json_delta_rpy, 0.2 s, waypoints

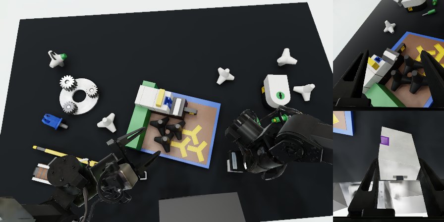R 241 -169 84, -11 4 -99, -12 -99 -3, 42. L 309 78 186, 54 -83 -14, -77 -42 -48, 63. Camera 230 41 677, 30 -2 -95, -7 -100 0

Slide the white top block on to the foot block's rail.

{"right": {"position": {"x": 29.8, "y": 47.9, "z": 36.8}, "rotation": {"roll": 12.0, "pitch": 1.9, "yaw": -13.4}, "grip": 0.00}, "left": {"position": {"x": 8.7, "y": -23.5, "z": -10.8}, "rotation": {"roll": 0.4, "pitch": 0.8, "yaw": -0.5}, "grip": 0.66}}
